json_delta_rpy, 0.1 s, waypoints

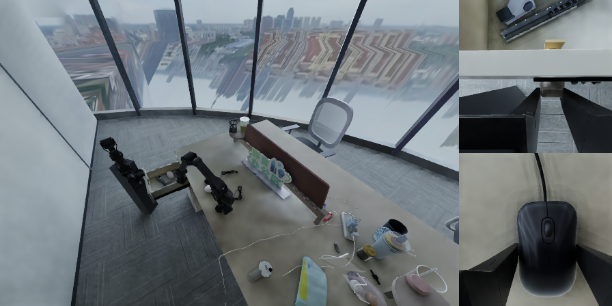R -118 -698 21, 12 -7 -99, -62 -78 -2, 54. L -34 102 -142, 31 -24 -92, -66 -75 -3, 18. Camera -640 -915 991, 72 23 -66, 31 -95 0

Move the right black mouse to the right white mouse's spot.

{"right": {"position": {"x": -4.0, "y": -0.4, "z": 22.4}, "rotation": {"roll": 0.2, "pitch": 0.1, "yaw": 0.3}, "grip": 0.50}, "left": {"position": {"x": 0.1, "y": 0.1, "z": 0.0}, "rotation": {"roll": 0.0, "pitch": 0.0, "yaw": -0.1}, "grip": 0.14}}
